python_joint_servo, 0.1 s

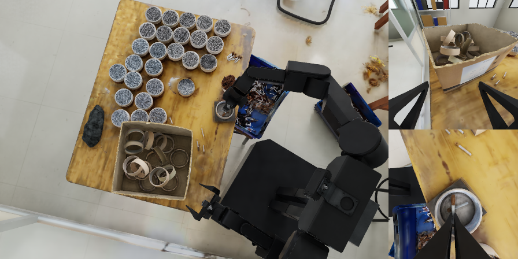R joints -41 37 48 -71 -41 63 48, 443 -185 34, 5 48 -87, 100 -9 0, 3. L joints -14 -5 2 124 5 1 -41, 366 231 137, 93 1 -37, 0 -100 -1, 99. Camera 405 178 1413, 9 -14 -99, -85 -53 0
right.servo_j([-0.709, 0.641, 0.830, -1.234, -0.710, 1.096, 0.838])
right.gripper.move(0.003)
left.servo_j([-0.252, -0.095, 0.040, 2.166, 0.094, 0.020, -0.718])
left.gripper.move(0.099)

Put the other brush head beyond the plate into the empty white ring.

right.servo_j([-0.707, 0.640, 0.829, -1.237, -0.711, 1.094, 0.840])
right.gripper.move(0.000)
left.servo_j([-0.246, -0.092, 0.036, 2.169, 0.089, 0.021, -0.726])
